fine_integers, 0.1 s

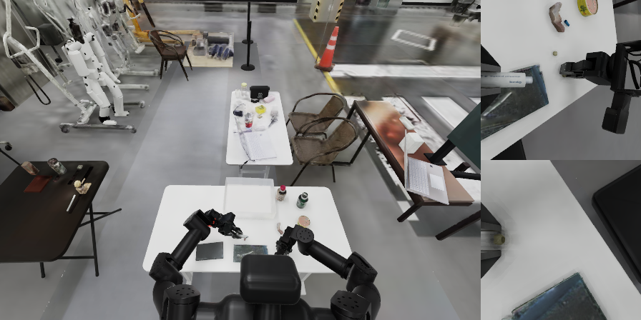R 386 -167 17, 1 -1 -100, 51 86 0, 21. L 429 82 116, -21 -77 -60, -96 27 0, 17. Camera -51 77 1263, 68 1 -74, 4 -100 2
38573,-16737,1725,8341,30154,-26,2099,42906,8184,11601,13961,-18418,6985,1660

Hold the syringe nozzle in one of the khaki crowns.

38368,-16740,1419,8312,30224,-49,1891,42903,8164,11613,13967,-18422,6995,0
